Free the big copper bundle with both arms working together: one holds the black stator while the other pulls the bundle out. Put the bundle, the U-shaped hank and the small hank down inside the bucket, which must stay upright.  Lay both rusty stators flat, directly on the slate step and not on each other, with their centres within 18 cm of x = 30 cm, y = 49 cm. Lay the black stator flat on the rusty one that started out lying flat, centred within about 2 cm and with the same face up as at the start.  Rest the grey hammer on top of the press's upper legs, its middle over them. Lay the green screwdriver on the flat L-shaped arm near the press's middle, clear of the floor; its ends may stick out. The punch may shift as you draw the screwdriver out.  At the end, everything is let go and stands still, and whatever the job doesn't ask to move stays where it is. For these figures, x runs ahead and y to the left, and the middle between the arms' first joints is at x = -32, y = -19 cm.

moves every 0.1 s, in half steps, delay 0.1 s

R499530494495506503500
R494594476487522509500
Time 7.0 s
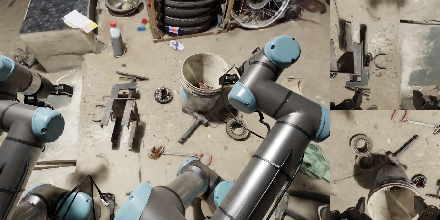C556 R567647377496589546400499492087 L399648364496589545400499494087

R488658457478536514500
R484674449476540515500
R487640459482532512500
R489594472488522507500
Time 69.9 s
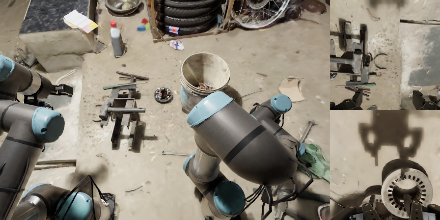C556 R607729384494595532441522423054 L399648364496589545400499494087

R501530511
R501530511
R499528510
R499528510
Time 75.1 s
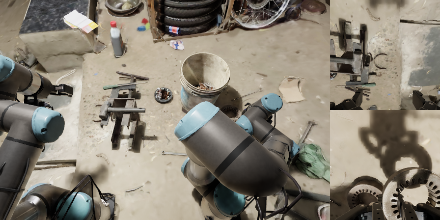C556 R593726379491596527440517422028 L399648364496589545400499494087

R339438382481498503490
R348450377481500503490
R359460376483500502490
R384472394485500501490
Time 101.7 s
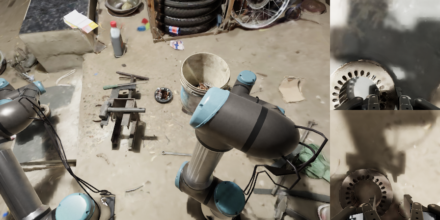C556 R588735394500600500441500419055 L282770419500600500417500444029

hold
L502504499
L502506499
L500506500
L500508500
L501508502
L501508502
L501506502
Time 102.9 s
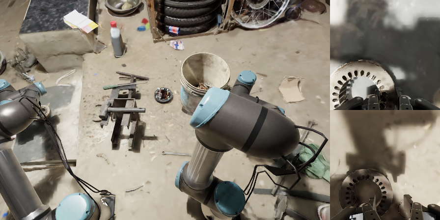C556 R588735394500600500441500419055 L282772419500600500417500444029

L500508500
L501508502
L501508502
L501506502
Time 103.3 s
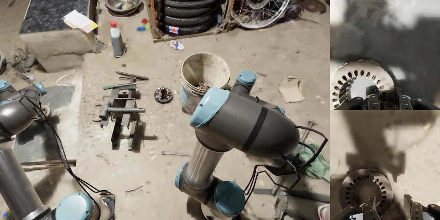C556 R588735394500600500441500419055 L282773419500600500417500444029

L501506502
L500500500
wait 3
L500498500500500500522
L500498500500500500522
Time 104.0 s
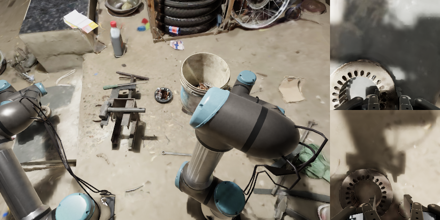C556 R588735394500600500441500419055 L282774419500600500417500444029

L500498500500500500522
L500498500500500500522
L500474500500500500521
L500452500500500500507
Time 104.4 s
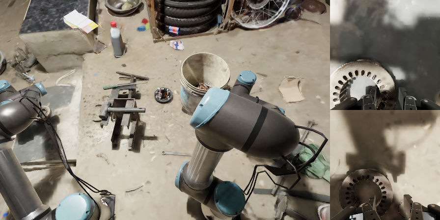C556 R588735394500600500441500419055 L282773419500600500417500444047

L503414494
L508382489
L520362469500502500500
L530354450500504500500
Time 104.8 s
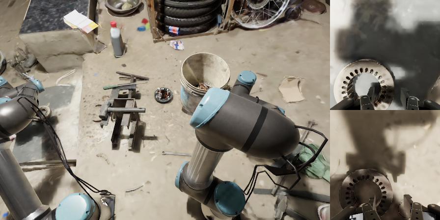C556 R588735394500600500441500419055 L282764418500600500417500444050

L540350435500506500500
L546350425500508500500
L549350419500508500500
L551350418500508500500
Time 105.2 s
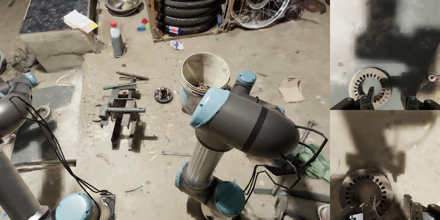C556 R588735394500600500441500419055 L287746412500600500416500446050

L552350415500506500500
L552350415500506500500
L552350415500506500500
L552352415500508500500
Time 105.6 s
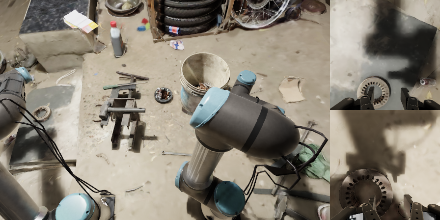C556 R588735394500600500441500419055 L293727402500600500415500448050

L547366423500506500500
L543380432498506501500
L530416450
L519446467
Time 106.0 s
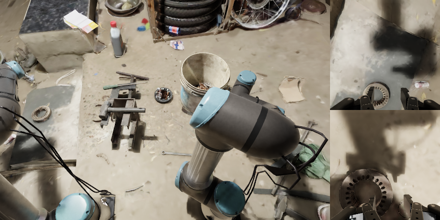C556 R588735394500600500441500419055 L299710393500600500413500450050

L511472483
L504488491
L503496496
hold
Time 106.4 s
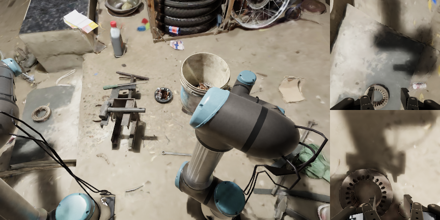C556 R588735394500600500441500419055 L300705390500600500413500451050

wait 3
R501510502
R502520504
R502526504
R502532504
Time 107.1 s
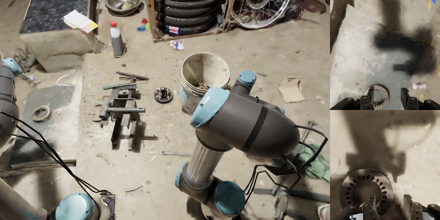C556 R588736394500600500441500419055 L300705389500600500413499451050

R502530504
R501530502
R501528502
R500526500
